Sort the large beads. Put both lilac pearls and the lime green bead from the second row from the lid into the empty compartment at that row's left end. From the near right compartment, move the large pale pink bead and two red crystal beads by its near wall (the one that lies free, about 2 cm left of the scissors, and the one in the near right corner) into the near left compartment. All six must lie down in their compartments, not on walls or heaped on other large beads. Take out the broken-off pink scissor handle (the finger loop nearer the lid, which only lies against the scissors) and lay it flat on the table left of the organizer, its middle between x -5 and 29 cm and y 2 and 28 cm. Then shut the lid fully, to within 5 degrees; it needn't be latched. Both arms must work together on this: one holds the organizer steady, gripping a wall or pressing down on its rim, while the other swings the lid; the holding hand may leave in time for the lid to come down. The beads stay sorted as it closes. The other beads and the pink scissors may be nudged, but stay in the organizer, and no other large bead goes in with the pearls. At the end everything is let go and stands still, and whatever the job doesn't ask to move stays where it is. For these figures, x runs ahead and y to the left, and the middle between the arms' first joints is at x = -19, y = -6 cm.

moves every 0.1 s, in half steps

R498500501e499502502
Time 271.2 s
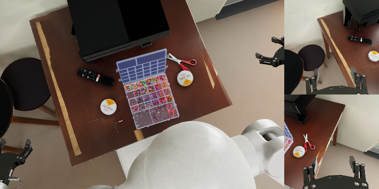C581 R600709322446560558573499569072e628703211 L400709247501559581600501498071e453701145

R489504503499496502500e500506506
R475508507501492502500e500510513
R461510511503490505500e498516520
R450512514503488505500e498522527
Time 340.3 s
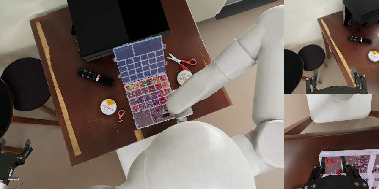C581 R529776274501600497404500471033e583665315 L400709247501559581600501498071e453701145

R492508493497490503500
R481502492496474507500
R476500495498478508500
R478500498499486504500
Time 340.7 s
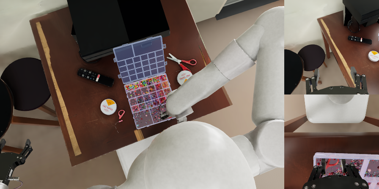C581 R526777272497600495409495458033e583666315 L400709247501559581600501498071e453701145

R486500498499494502500e500514500
R492500500e507514498
R503496497
R504488499501500496500
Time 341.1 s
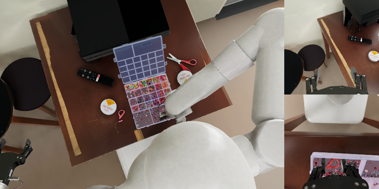C581 R526776272497600495410495457033e583668315 L400709247501559581600501498071e453701145

R513490504504504495467
R519496506505510497467
R527500506503512497480e530508496
R532502505503512497500e535510496
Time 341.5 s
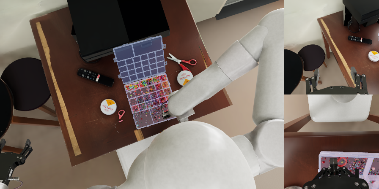C581 R530775273500600498407499463000e586668315 L400709247501559581600501498071e453701145

R529502502502512499500
R524508497502512499500
R518512495504516499500
R511512493502510501500
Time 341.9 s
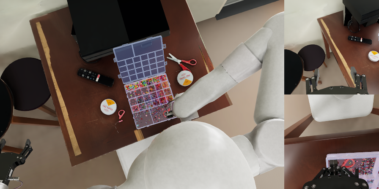C581 R533777273499600501404500472000e589669314 L400709247501559581600501498071e453701145

R506512493
R503508497
R504504499
R499502498
R495502494
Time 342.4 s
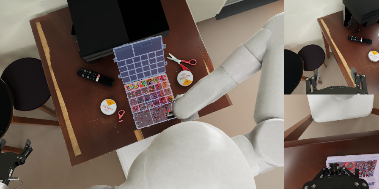C581 R533778273499600501404499472000e589670314 L400709247501559581600501498071e453701145

R492502493e496516499
R489502495e494516498
R493502496
R496502499
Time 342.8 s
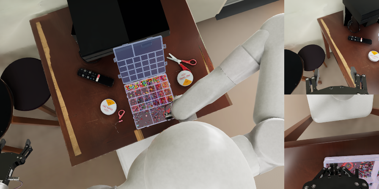C581 R532778272499600500404500472000e589672314 L400709247501559581600501498071e453701145

R498498499
R499492502
R506494502
R512498503
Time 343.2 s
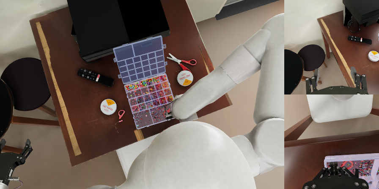C581 R533777272499600500404499472000e589672314 L400709247501559581600501498071e453701145

R510504503
R504508501
R502506501
R502504499
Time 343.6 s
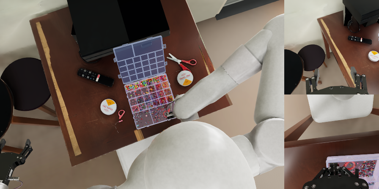C581 R533778273499600500404499472000e590672314 L400709247501559581600501498071e453701145

R499502498
R495502496
R491502495
R488502497
R492502498
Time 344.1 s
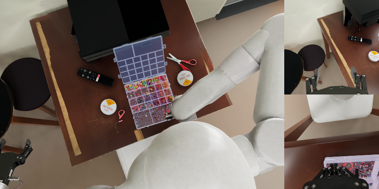C581 R532778272499600500404500472000e589672314 L400709247501559581600501498071e453701145

R496502499
R498498501
R499492502
R499486512500500500514
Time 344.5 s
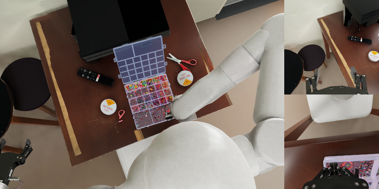C581 R532777272500600500404500472001e589671314 L400709247501559581600501498071e453701145

R496480520500500500511
R493480525500500500508
R493480525
R494480527
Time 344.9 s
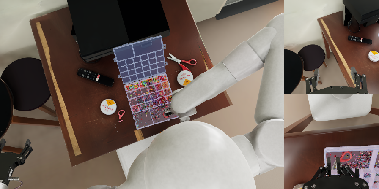C581 R531773276500600499404500471011e591668314 L400709247501559581600501498071e453701145

R494480527
R495482526e502472501
R495490517e496478501
R499496510
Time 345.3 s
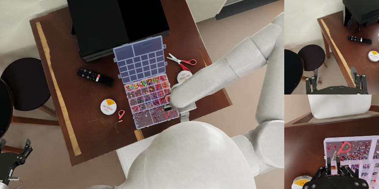C581 R530770280499600500404499472011e592664314 L400709247501559581600501498071e453701145

hold
hold
hold
R501504488
R502508478
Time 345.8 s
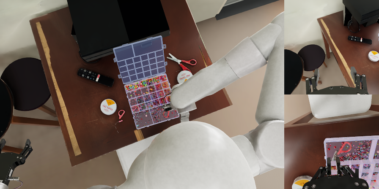C581 R531770279499600500404500472011e591664314 L400709247501559581600501498071e453701145

R505512470
R505512468
R505508476
R504508487
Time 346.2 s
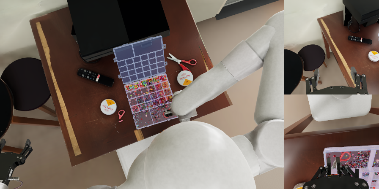C581 R531772274500600500404500472011e589667314 L400709247501559581600501498071e453701145

R502510492
R502516492
R502520494
R504516493
